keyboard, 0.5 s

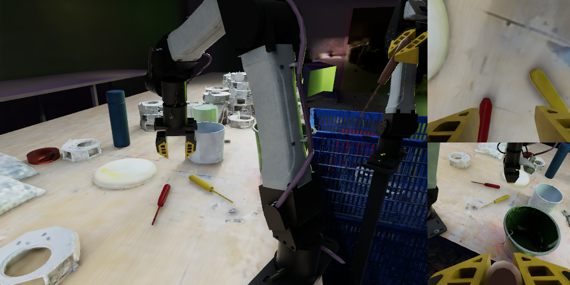R 378 16 560, -91 41 0, -10 -21 97, 17. L -96 257 612, -3 99 11, 99 2 14, 42. Camera 342, 0 35 94, 100 0 0

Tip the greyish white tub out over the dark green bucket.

R> x14 L> d8 r30 w49 i18 q6 j2
